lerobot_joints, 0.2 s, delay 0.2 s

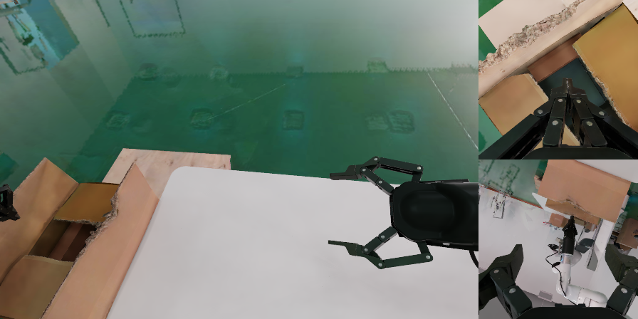R joints 101 -45 -80 50 -29 -79 154, 433 -10 354, 7 92 -38, -94 -7 -34, 94. L joints -122 19 91 -47 102 78 -125, 352 695 218, 18 28 -94, 87 -50 2, 0. Camera 229 39 700, 61 24 -76, 25 -96 -11
{"right_j1.pos": 101.3, "right_j2.pos": -45.4, "right_j3.pos": -80.3, "right_j4.pos": 49.9, "right_j5.pos": -29.4, "right_j6.pos": -78.6, "right_j7.pos": 153.8, "right_grip.pos": 99, "left_j1.pos": -121.7, "left_j2.pos": 18.9, "left_j3.pos": 91.2, "left_j4.pos": -46.5, "left_j5.pos": 102.3, "left_j6.pos": 77.8, "left_j7.pos": -124.7, "left_grip.pos": 0}

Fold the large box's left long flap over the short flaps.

{"right_j1.pos": 101.3, "right_j2.pos": -45.4, "right_j3.pos": -80.3, "right_j4.pos": 49.9, "right_j5.pos": -29.4, "right_j6.pos": -78.6, "right_j7.pos": 153.8, "right_grip.pos": 100, "left_j1.pos": -123.1, "left_j2.pos": 25.1, "left_j3.pos": 86.5, "left_j4.pos": -35.5, "left_j5.pos": 106.8, "left_j6.pos": 80.9, "left_j7.pos": -122.4, "left_grip.pos": 0}
